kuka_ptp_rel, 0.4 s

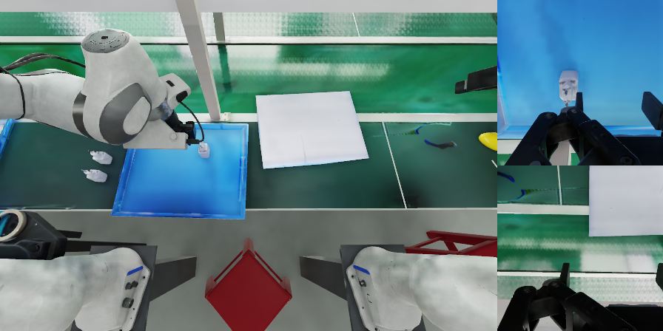R joints -4 -63 -6 -160 -2 126 -9, 346 -431 399, 47 1 -88, -2 100 0, 88. L joints -3 -10 -23 -154 -9 146 -18, 371 212 139, 1 -2 -100, 3 100 -2, 64. Camera 71 3 713, 36 -1 -93, 0 -100 0

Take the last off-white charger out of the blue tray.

L: PTP_REL {A1 -1.63, A2 3.72, A3 -0.80, A4 4.01, A5 2.78, A6 -0.73, A7 -5.03}
L: GRIP(64.3)
